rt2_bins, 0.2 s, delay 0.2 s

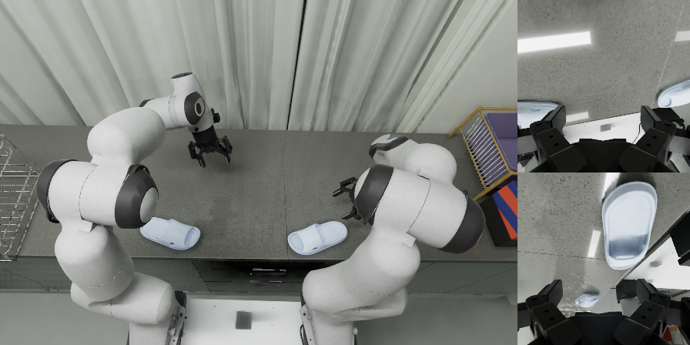R 333 -344 142, -16 71 -68, -98 -22 1, 84. L 462 101 225, -37 -24 -90, 0 -97 26, 85. Camera -149 -36 1182, 51 -2 -86, -1 -100 1

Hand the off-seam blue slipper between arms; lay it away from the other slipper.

0 128 128 128 128 128 128 1 128 128 128 128 128 128 1
